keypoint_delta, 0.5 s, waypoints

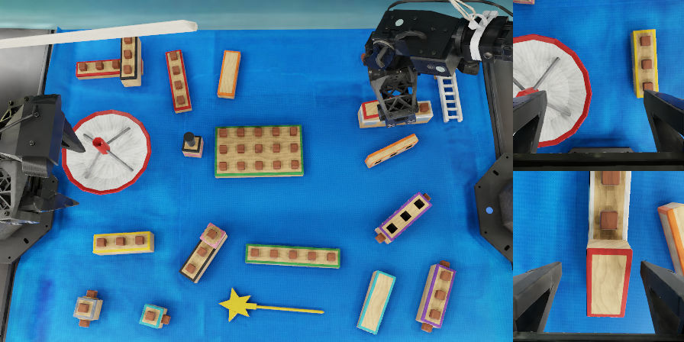R 220 721 354, 26 97 1, 9 -1 -100, 56. L -258 586 180, 45 89 1, -2 2 -100, 70. Camera 791, -2 95 30, 100 2 0

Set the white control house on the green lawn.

R504500500501499496500501505
